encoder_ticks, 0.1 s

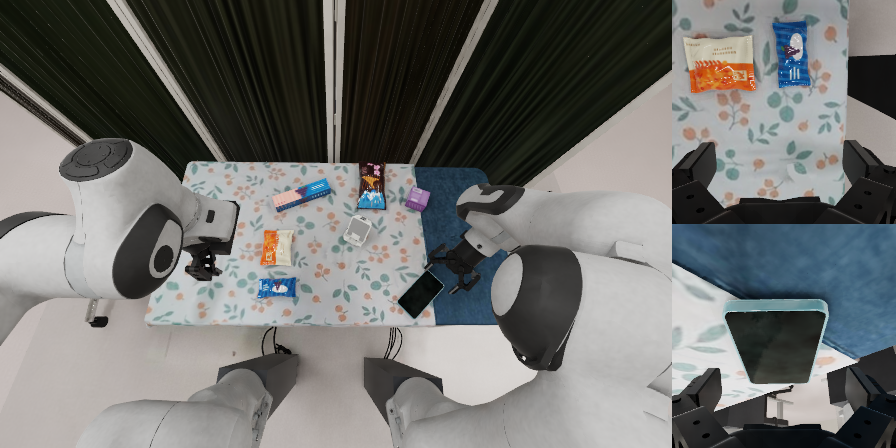R joints 2 22 -23 -131 24 107 -40, 339 -318 55, -50 48 -72, -70 -72 1, 85. L joints 0 -41 1 -154 0 113 45, 328 251 299, 0 -1 -100, -100 0 0, 85. Camera 166 -1 855, 40 1 -92, 4 -100 1
2067,2303,1789,555,2323,3266,1592,85,2048,1582,2056,299,2044,3329,2565,85

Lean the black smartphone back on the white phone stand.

2069,2307,1796,544,2333,3281,1588,85,2048,1582,2056,299,2044,3329,2565,85
